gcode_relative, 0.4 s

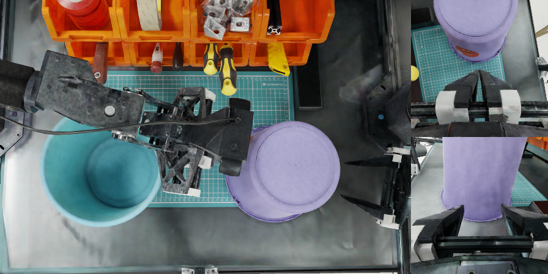R -141 -298 77, 19 96 -19, 98 -16 15, 60. L -103 -24 205, -9 -50 -86, -99 17 1, 0. Camera -181 4 782, 18 -3 -98, -1 -100 2

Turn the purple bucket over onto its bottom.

T1 G91 G1 X-0.3 Y-0.5 Z0.7
T2 G91 G1 X0.5 Y-0.1 Z0.7
